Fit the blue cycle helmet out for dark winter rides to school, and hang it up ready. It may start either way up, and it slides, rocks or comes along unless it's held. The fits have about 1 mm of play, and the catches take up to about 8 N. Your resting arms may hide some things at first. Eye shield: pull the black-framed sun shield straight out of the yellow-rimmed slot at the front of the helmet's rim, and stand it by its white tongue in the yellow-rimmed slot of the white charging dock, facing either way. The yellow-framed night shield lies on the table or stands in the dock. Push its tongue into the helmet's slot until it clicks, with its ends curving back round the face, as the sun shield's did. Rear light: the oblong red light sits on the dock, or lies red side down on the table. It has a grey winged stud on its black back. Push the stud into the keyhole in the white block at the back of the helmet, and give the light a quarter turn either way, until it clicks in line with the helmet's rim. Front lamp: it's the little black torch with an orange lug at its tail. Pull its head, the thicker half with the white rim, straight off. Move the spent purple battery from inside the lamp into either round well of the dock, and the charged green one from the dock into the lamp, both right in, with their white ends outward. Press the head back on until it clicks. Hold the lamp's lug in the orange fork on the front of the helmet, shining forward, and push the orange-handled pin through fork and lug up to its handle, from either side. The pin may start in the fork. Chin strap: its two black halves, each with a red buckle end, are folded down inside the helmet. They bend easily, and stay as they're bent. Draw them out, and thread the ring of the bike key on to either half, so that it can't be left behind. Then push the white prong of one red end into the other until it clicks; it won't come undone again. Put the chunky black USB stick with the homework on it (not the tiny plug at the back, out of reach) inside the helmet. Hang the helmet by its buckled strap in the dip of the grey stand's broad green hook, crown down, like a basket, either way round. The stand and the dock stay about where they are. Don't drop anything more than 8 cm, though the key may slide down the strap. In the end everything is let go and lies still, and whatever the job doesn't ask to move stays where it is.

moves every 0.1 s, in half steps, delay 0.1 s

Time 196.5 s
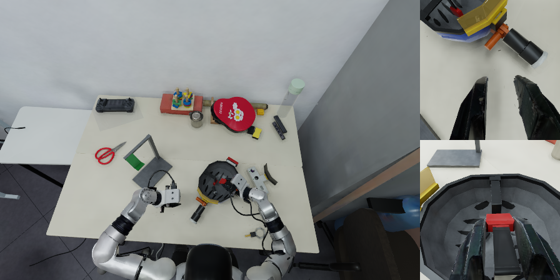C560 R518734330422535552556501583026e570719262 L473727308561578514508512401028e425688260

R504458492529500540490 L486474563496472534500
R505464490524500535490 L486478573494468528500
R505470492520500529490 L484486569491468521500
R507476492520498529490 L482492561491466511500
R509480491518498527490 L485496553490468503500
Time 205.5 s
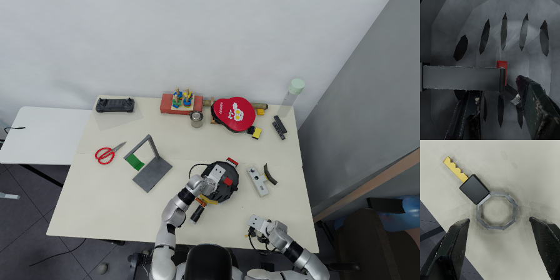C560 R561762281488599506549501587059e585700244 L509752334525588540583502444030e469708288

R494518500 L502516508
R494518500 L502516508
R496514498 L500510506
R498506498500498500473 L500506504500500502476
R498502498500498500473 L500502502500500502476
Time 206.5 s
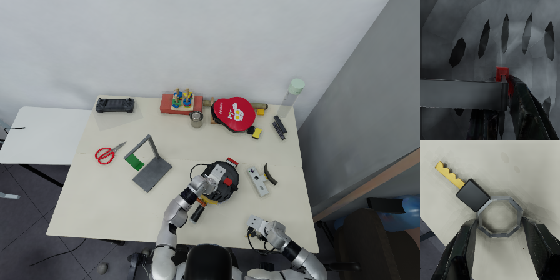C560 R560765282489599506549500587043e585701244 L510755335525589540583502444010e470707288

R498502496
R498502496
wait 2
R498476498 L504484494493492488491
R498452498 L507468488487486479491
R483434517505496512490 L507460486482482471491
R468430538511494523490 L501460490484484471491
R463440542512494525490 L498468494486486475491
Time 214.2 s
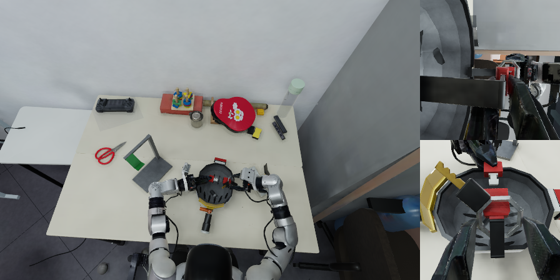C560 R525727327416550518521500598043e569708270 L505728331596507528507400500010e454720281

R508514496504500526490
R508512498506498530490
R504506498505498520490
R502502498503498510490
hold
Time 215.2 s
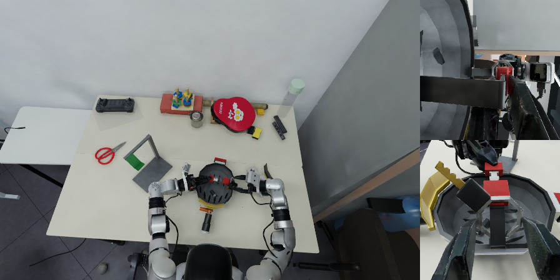C560 R527729326409536519521501598043e569712269 L505728331596507528507400500010e454720281

hold
hold
hold
hold
R500500500500502498516
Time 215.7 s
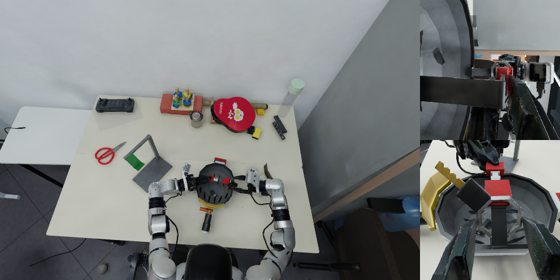C560 R526729326408535519521501598043e569713269 L505728331596507528507400500010e454720281

R500500500500500498516
R500500500500500500510
hold
hold
hold
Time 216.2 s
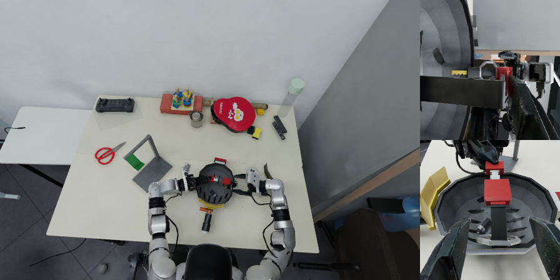C560 R527729326409536519521501598057e569712269 L505728331596506528507400500010e454720281

hold
hold
R494494500497500488500
R488488501495500476500
R484486501494500468492
R486490501492502466492
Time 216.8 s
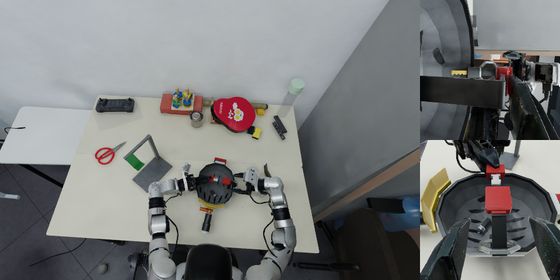C560 R524726327412545518520500598054e569709270 L505728331596506528507400500010e454720281

R488492503492502466492
R490494503490502467500
R496500502493502476500
R502506500495502488500
R502506500
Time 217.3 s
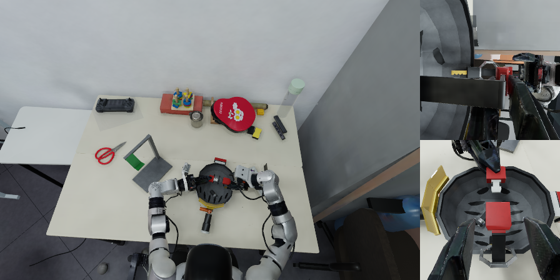C560 R522724327423561515520501598047e568703274 L505728331596506528507400500010e454720281

hold
hold
hold
hold
hold
R494506502500502502500
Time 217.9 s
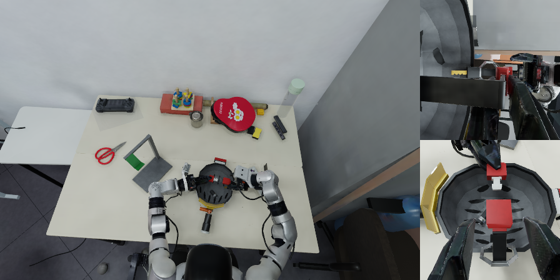C560 R522725327423562515520501598047e567703274 L505728331596506528507400500010e454720281

R490510503502502506500
R488512503502502506500
R486508503502500508500
R484506503502500506500
R486508503
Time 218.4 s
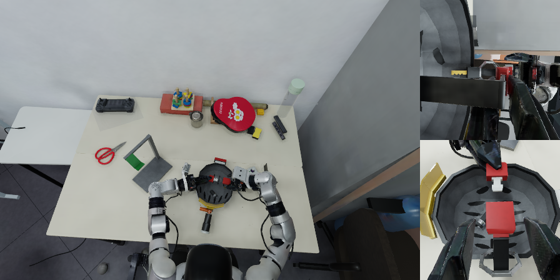C560 R519727327422560516521501598047e567705274 L505728331596506528507400500010e454720281

R490506503
R492504502500500502469
R496502500500500502469
R500502500500500500483
R500500500500500500491
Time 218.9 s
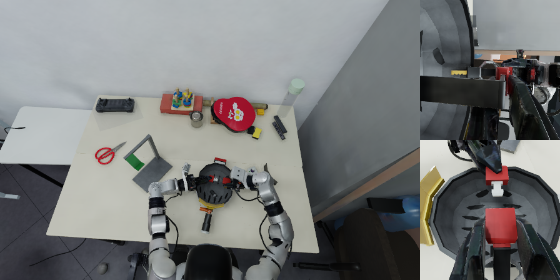C560 R518728328421559517521501598026e566706274 L505728331596506528507400500010e454720281

R500500500500500500491
R500500500500500500491
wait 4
R494508502500500498490
R490512503498500494490
R488516503498500492490
R490516503498502492490
R494514502498502494490
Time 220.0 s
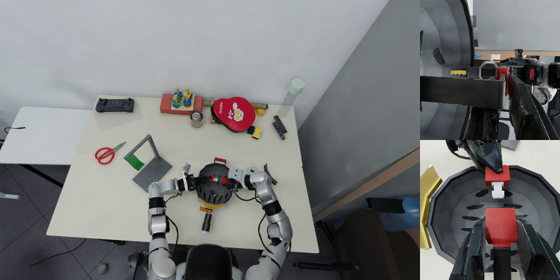C560 R516730328423562516521501598026e565706275 L505728331596506528507400500010e454720281

R490508503
R488504503
R488502503
R494502502
hold
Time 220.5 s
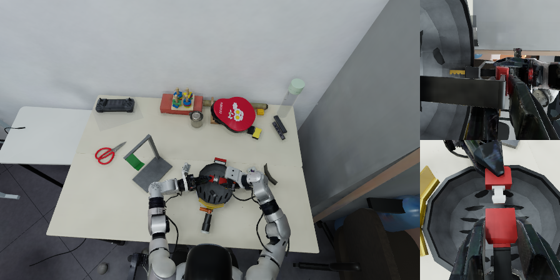C560 R514731329424563516521501598026e563706276 L505728331596506528507400500010e454720281

hold
hold
R496502502
R494502502
R490502503
R488500503
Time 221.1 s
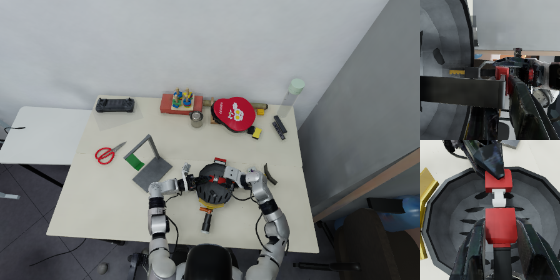C560 R513731329424563516521501598026e562706277 L505728331596506528507400500010e454720281

R486500503
R484500505
R482500505
R480500505
R478498505
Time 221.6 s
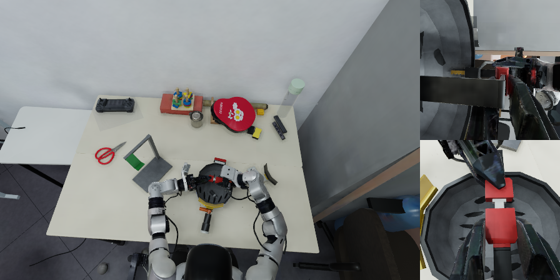C560 R510731330424563516522502598026e560706278 L504728331596507528507400500010e453720281

R478498505
R484498503
R492498502
R492498500
R498498500
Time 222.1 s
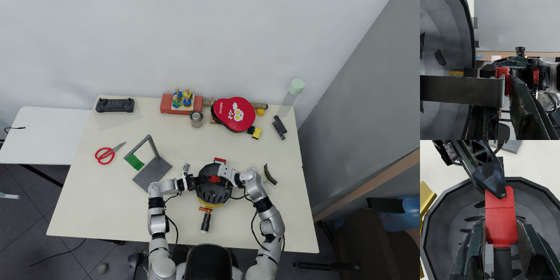C560 R508731330424564516522502597026e559706279 L504729331596507529507400500011e453720281

R504498498
R510498495
R512500495
R510500497
R506502500 L496502500
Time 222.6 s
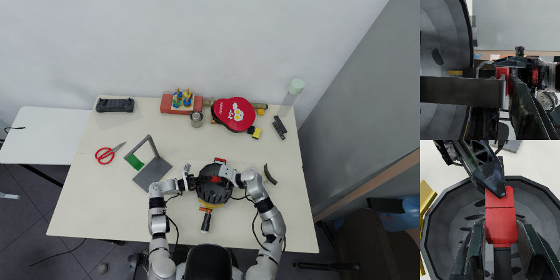C560 R509731330424563516522501598026e560706278 L505728331596506528506400500010e454720281

R506502500 L496502502
R506502500 L496502502
R506502500 L496502502
R506502500 L496502502
R506502502 L496502502
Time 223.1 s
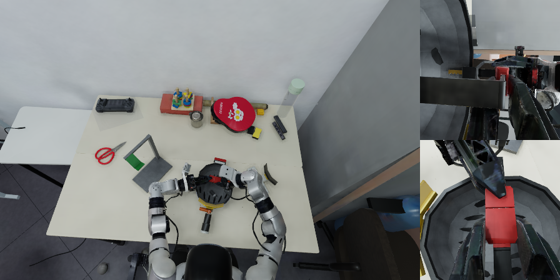C560 R509731330424563516521501598026e560706278 L505728331596506528506400500010e454720281

R504502500 L496502502
R504502500 L496502502
R504502500 L496502502
L496502502
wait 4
L498498502500500502515
L498494502500500502515
L470494494500498500511
R492498498 L447494485
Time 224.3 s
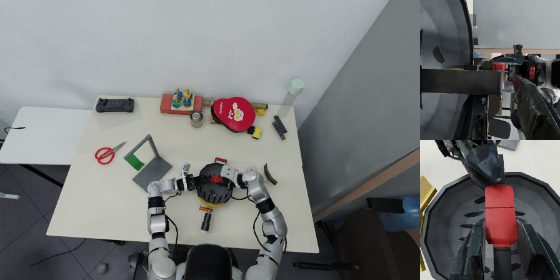C560 R511731330425563517523501597026e561706278 L503728330596508527508400500024e452720280

R492498498 L459494486
R492498498 L479498491512498507500
R494498498 L488504497523496515500
R494488498500498498490 L482504501531492522500
R494478498500498496490 L480506505534490526500
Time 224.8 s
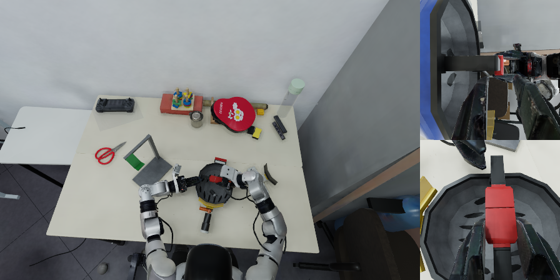C560 R510731330425564517522501597026e560705278 L493728330594512533516402489024e447722277

R494472498498498494490 L484506503534488526500
R496470498498498494490 L484504503534488526500
R496470498498498494490 L486502503534488526500
R496472498500498494490 L486504503534488528500
R496480498500498498521 L488502503534488526507e480516469
